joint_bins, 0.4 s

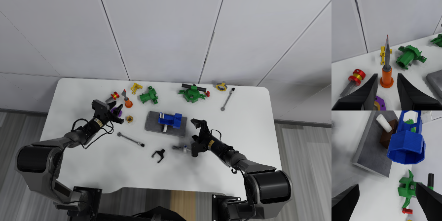R joints 11 97 -24 -39 -37 -61, 328 -160 82, 64 51 -58, 60 15 79, 88. L joints -1 106 -35 34 -45 -16, 420 211 116, 81 -40 -42, -44 -90 1, 32. Camera 58 -45 958, 38 3 -92, 5 -100 -1

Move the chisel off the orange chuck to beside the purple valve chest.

128 128 128 128 128 128 228 126 127 128 129 131 126 84
